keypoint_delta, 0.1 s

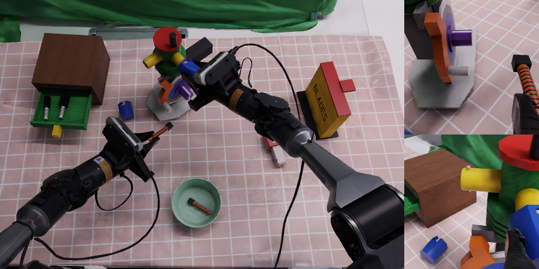R -14 701 431, -70 33 64, 67 0 74, 35. L -105 762 294, 62 46 64, 68 11 -73, 8. Camera 912, 1 93 37, 100 -1 0

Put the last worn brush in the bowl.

R502499500523500527476500475 L529504476485518502496520489
